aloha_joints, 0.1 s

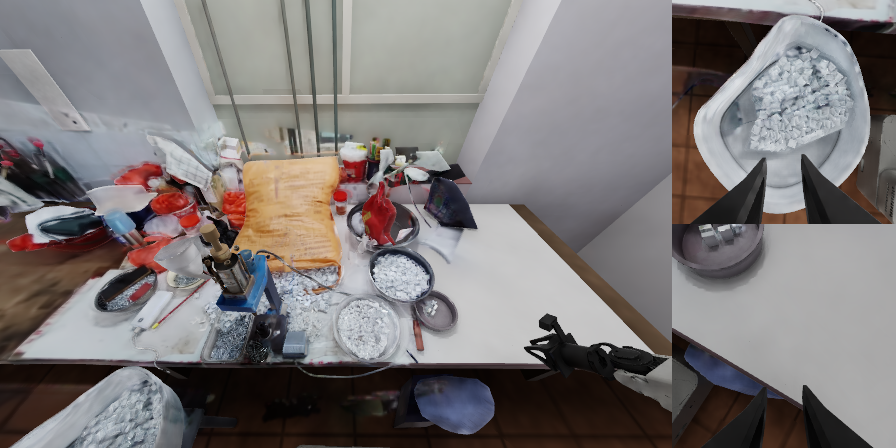R joints 13 -92 38 98 -67 -5 12, 400 -533 110, 47 27 -84, 50 -86 1, 29. L joints -50 21 65 -103 -3 43 65, 96 738 201, 42 5 -91, 11 -99 0, 29. Torso joints -304. Base. Camera 159 58 833, 74 2 -67, 2 -100 -1
[-0.879, 0.368, 1.129, -1.797, -0.052, 0.758, 1.141, 0.32, 0.221, -1.606, 0.662, 1.715, -1.163, -0.087, 0.206, 0.33, -0.304, 0.000, 0.000, 0.000]

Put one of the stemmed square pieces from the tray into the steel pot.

[-0.879, 0.368, 1.129, -1.797, -0.052, 0.758, 1.141, 0.34, 0.220, -1.606, 0.662, 1.715, -1.163, -0.087, 0.206, 0.33, -0.304, -0.001, -0.006, -0.020]
